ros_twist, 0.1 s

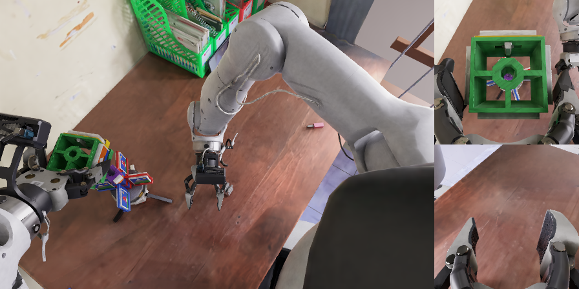R 300 -114 140, -28 91 -31, 95 31 3, 71. L 517 -84 417, 14 -75 -64, -98 -18 0, 101. Camera 229 -14 903, 12 -34 -93, -94 -34 0

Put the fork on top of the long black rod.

right_twist: {linear: {x: 0.000, y: 0.000, z: 0.000}, angular: {x: 0.00, y: 0.00, z: 0.00}}
right_gripper: {position: 0.072}
left_twist: {linear: {x: 0.005, y: 0.003, z: -0.002}, angular: {x: 0.00, y: 0.00, z: 0.00}}
left_gripper: {position: 0.062}
